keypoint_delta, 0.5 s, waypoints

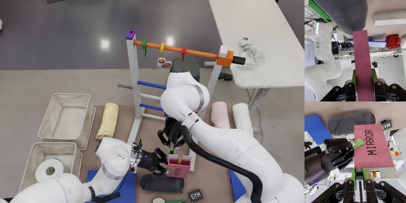R 80 939 366, -6 81 -58, 99 -1 -11, 16. L 80 1044 326, 86 49 -12, 13 0 99, 29. Camera 1233, 0 84 55, 100 0 0

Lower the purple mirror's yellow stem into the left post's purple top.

R508456477494523539519523537 L500501500497500470504500528
